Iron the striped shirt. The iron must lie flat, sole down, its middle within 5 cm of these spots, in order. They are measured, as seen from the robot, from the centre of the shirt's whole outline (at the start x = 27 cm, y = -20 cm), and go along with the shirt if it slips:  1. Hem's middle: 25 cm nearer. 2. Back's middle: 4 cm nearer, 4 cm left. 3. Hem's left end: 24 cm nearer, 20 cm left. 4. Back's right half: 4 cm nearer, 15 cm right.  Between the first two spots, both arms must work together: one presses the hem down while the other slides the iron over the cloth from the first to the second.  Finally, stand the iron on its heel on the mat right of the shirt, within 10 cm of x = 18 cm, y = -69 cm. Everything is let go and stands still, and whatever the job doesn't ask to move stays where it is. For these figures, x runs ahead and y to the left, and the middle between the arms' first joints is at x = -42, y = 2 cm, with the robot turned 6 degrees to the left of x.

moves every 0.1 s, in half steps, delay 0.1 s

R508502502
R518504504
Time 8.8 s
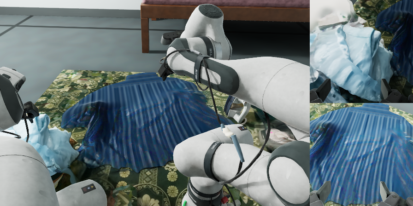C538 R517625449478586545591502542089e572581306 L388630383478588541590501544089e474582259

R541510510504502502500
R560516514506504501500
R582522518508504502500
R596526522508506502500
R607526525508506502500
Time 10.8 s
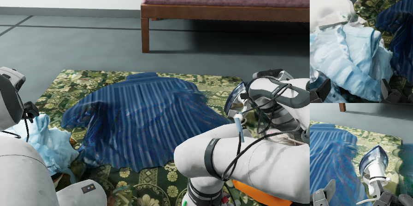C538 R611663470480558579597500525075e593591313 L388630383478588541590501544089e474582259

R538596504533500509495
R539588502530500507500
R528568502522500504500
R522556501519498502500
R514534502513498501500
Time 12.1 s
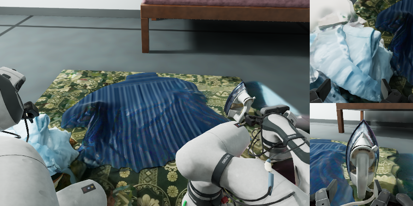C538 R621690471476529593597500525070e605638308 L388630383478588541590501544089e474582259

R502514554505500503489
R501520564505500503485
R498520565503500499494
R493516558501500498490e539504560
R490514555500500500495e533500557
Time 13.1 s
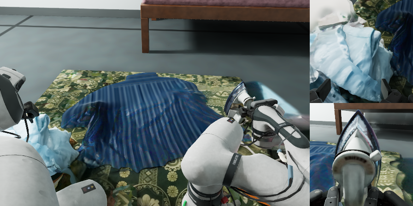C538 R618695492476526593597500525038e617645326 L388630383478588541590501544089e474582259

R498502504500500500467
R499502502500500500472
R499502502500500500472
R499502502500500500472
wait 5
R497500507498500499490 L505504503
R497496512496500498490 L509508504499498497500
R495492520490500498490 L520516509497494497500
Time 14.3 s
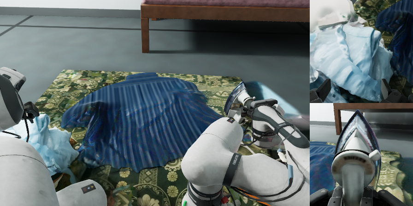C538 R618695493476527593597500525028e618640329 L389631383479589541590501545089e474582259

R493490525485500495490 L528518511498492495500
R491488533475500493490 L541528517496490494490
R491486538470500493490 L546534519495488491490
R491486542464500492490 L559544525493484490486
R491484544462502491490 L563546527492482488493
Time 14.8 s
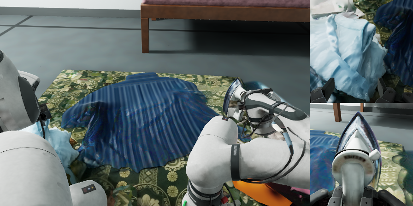C538 R616693499477546586597500526028e621618344 L398638386481591536585497553078e475581261

R485480542462502491490 L566550528492482488487
R478474538465502490490 L566550528493482486493
R463464533467500491490 L568550529492482488487
R454454534469500490490 L567550531494482489493
R443454524471500491490 L567548531494482489485
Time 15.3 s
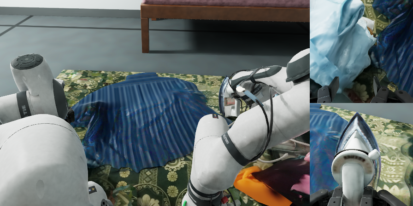C538 R608690507481574565596501528028e606582371 L415651393487596527574492567062e473576266

R440460514477502492490 L567550531495482487490
R440472492484502492490 L568548529492482488485
R437478480485500493490 L567548531492482488492
R426482466487500494490 L567548531492482488485
R415482461489500495490 L567550531495482487493
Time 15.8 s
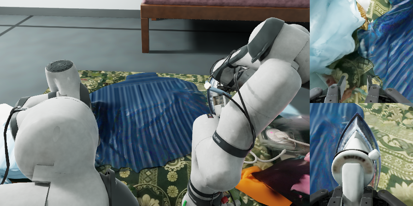C538 R590686505485587547595501530028e584565380 L433664400494598518560489579041e469568277

R411486454492500494490 L568550529495482487487
R411488454492500494490 L568550529494484489493
R412486457492500494490 L567550531492484488485
R416484463491500496490 L567550531492482488490
R450486479495502497490 L537528519497490492492
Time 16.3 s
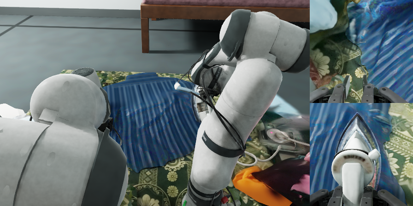C538 R565686491488592537595500532028e565556376 L451678407504599512545488589024e464560292

R448486478495502497490 L535528519496490494493
R432484471495500496490 L548536520495486491494
R398490453491498496490 L566556528494486489490
R393490451490498498490 L558556531496486489495
R411486459490500498490 L550552525495488491490
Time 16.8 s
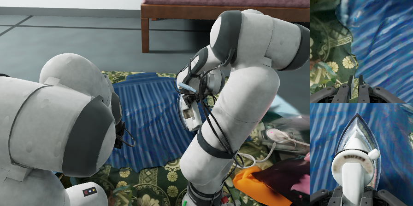C538 R544687479491596527594499534028e558554371 L464689412511599508533489594011e458557309

R416484461491500496490 L552550526496490494495
R416492461489500495490 L544554525498492495493
R420500459486500496490 L538558522498492495500
R434506463486500496490 L534558518
R439508470486502496490 L531558519
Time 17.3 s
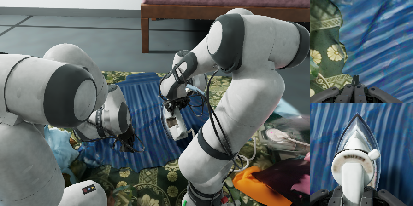C538 R521690464495599513593500536028e554553369 L476704417517598506524490597001e446559333

R445514472485502493490 L527558517
R450516475483502494490 L523560517
R456516482481502493490 L518548513
R460518486479502493490 L513538510
R471516502479500493490 L504526506
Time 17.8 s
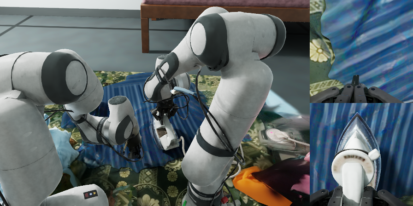C538 R510696456501600498593499536028e545553375 L481717420517598506524490597001e437565350

R481516509478500494490 L503522503
R490516517475502493490 L501518503
R490516517473502492490 L501516503
R489518515474502490490 L503516503
R491516511477502492490 L501514503
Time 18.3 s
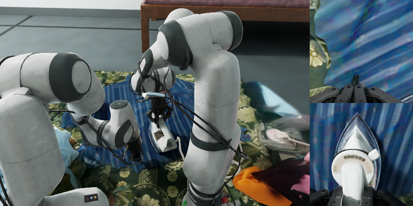C538 R506703458510597478593499536028e527558387 L482722420516599506524490597001e438568354

R495510506484502497490 L501510503
R497506503489502499490 L501508503
R495504502 L501506503
R495504502 L501506503
R495504502 L501506503
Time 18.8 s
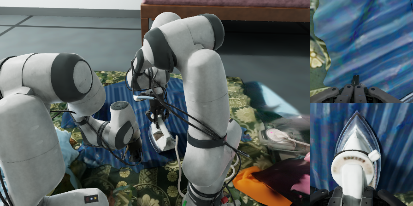C538 R506705459513594468593500536028e519562393 L482723420516599506524490597001e438568355

R495504502 L501506503
R495504502 L501506503
R495504502 L501506503
R495504502 L502506501
R495504502 L502506501
R490502508 L502504501
R486502516 L502502501
R475502535
R467504548
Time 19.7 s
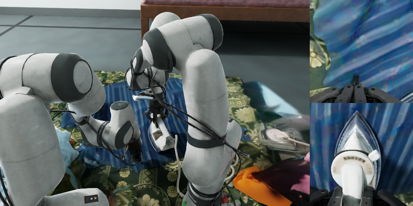C538 R504705461513594468593500536028e517564395 L482723420516599506524490597001e438568355

R456504566
R451504577
R448504584
R448506584
R449506582 L502504501
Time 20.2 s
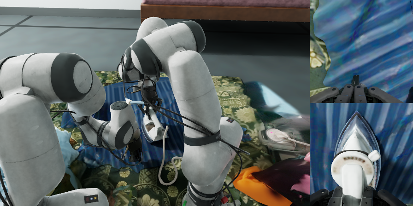C538 R493705479513594468593500536028e508574404 L482723421516599506524490597001e438568355

R449506582 L502504501
R449506582 L502504501
R450506580e490568559 L502504501
R457506570e497562554 L501504498
R466506559 L501504498
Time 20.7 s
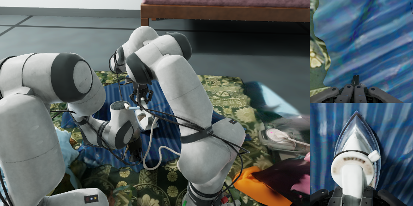C538 R482704496513594467593500536028e503586414 L482723421516599506524490597001e438568355

R479506541 L501504498
R483506527 L501504498
R491508516 L501504498
R494506508 L501504498
R496506505 L501504498
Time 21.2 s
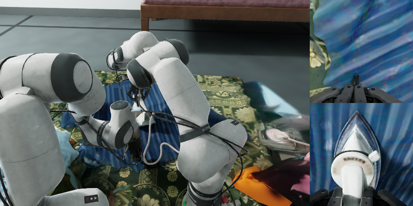C538 R478705503513594467593500536028e502594420 L482723421516599506524490597001e438568354

R496506505 L501504498
R496506505 L501504498
R496506505 L501504498
R496506505 L501504498
R496506505 L501504498
R495506497 L499492497
R492506490 L499480497
R484504468 L494448493
R477504445 L492422490
R467506414 L473408477499500502514
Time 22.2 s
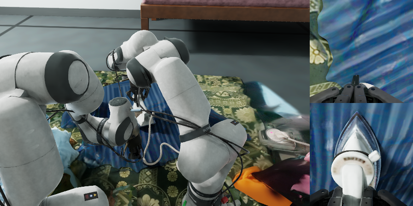C538 R477704501513594469593499536028e502591417 L481716421516598506524490597001e439565348

R466506401 L460410468500500500506
R469506395 L440422457498502499513
R472506394 L431430453498502499505
R472506394 L427436453501500498518
R471504392 L424442454501500498510
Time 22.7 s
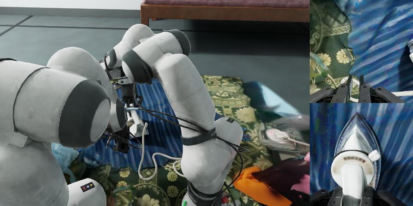C538 R468704476512594469593500536028e502578404 L465693411516599506524490597018e457557314

R469506391 L426444450499502497519
R470504394 L427442453498502499511
R472504399 L427440453500500500520
R474504400 L424442450500500500512
R478502415 L421442451500502500521
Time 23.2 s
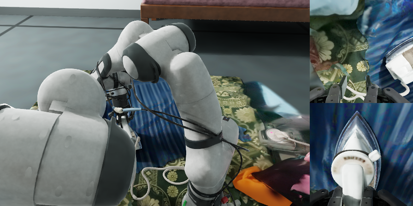C538 R461705454512594469593500536028e503570394 L447680400516599506524490597042e467561294

R482502430 L421442452498502499513
R488502455 L430448457498500499519
R493502468 L437450460500500500513
R502502486 L458466472500502500509
R510500498 L475480482
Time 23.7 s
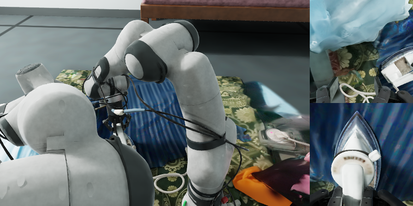C538 R457705443513594469593500536028e505567389 L428666389516598507524490597068e473566284

R525500518 L489494495
R537500535 L495496497
R558500560 Le509502504
R569502576
R575502585
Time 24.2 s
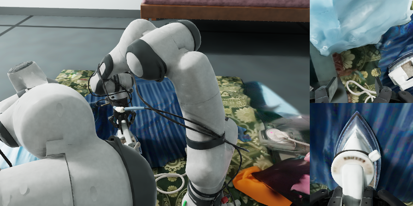C538 R464704450511594468594501535028e506567392 L426664388517598506524490597070e474567283

R576502588
R573502589e510522549
R573502589e511524552
R576502588
R574502587
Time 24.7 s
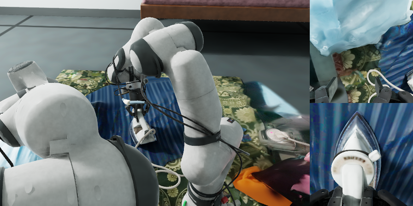C538 R482704472511594468594501535028e509572402 L426664388517598506524490596070e475567284

R573502586
R574504587
R576504588
R576502588
R576504588
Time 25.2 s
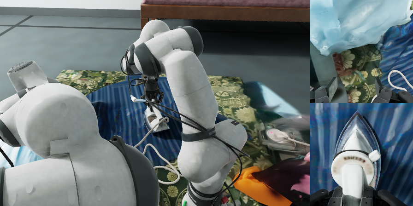C538 R500704494512594468594500535028e511580413 L426664388517598506524490596070e475567284

R576504588
R572504584
R566504581
R554504565
R544504553 Le511504505
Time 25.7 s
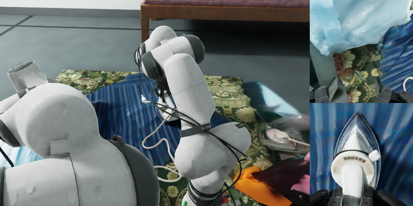C538 R518704515512594468594500535028e516592426 L426664388517598506524490596070e475567284

R531504534 Le511504505
R523504526
R514504513
R509504509
R508504506
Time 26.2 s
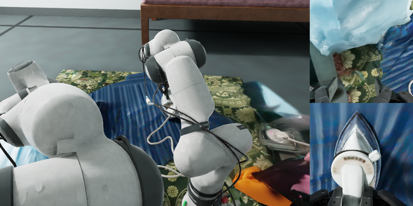C538 R521705520512594467594500535028e518597430 L426664388517598506524490596070e476567284

R508502506
R508502506
R508502506
R508502506
R508502506
R509498504504500500490
R508496502506500501490
R510488498515500505490
R511480494521500507490
R516466485528500511490
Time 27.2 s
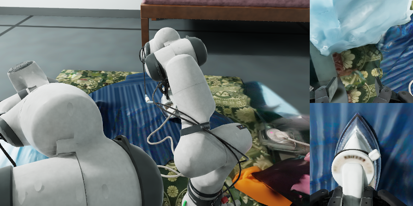C538 R521704520510596473594500535028e518592427 L426664388517598506524490596070e476567284

R516460483533498511490
R522456481528496511490
R524454480522496510490
R540454490516492508490
R552454497516488508490
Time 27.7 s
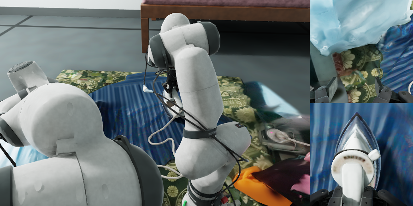C538 R526697516502600496592500539028e523574413 L426664388517598506524490596070e476567284

R566454500516486508490
R575454504516486509490
R576454517517486510490
R573458529518488513490
R567468551522492515490
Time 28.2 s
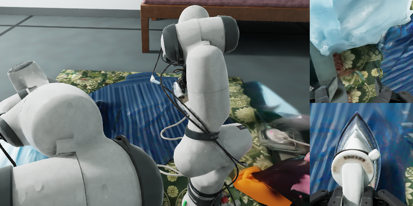C538 R547688518493599512586500551028e533567408 L426664388517598506524490596070e476567284

R564474562522494515490
R563478578522496515490
R563480588524498515490
R563480588524498515490
R565480587524498515490
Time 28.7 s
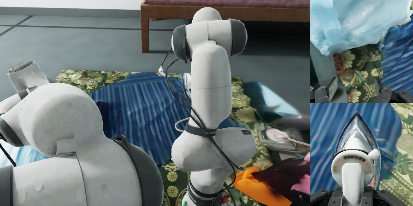C538 R564687535481594529584500554028e542572415 L426664388517598506524490596070e476567284

R564478585524498515490
R564478585523498517490
R565480570524500515490
R563484555524498515490
R560490532524498515490e561520506
